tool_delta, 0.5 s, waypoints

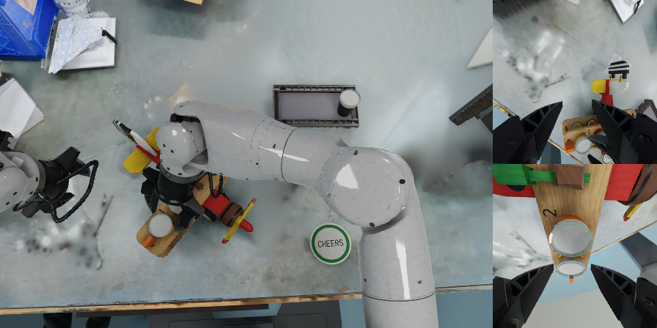R -175 848 187, -30 87 -39, 79 0 -61, 63. L -346 789 243, 10 96 24, 59 -26 77, 59. Camera 1026, 0 94 34, 100 0 0

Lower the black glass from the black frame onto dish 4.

R595499424517499549501 L500500500500500500501
